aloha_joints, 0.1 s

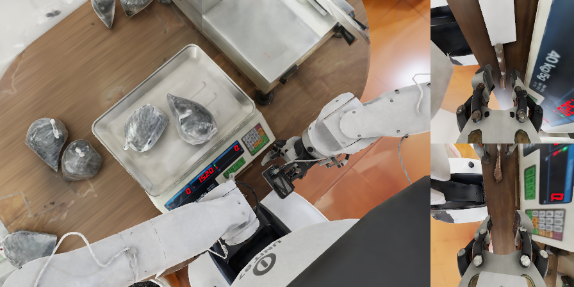R joints -85 -5 48 -136 -56 -24 30, 195 -166 62, 9 54 -84, 100 -5 7, 46. L joints 8 -82 25 -108 -158 -11 68, 196 -13 17, 0 0 -100, 100 -9 0, 37. Camera 225 -1 875, 14 -12 -98, -65 -76 0
[0.143, -1.432, 0.434, -1.881, -2.749, -0.197, 1.179, 0.31, -1.481, -0.092, 0.846, -2.373, -0.978, -0.427, 0.529, 0.38]

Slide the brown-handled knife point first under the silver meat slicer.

[0.143, -1.432, 0.433, -1.881, -2.751, -0.206, 1.180, 0.32, -1.481, -0.093, 0.846, -2.372, -0.979, -0.426, 0.528, 0.38]
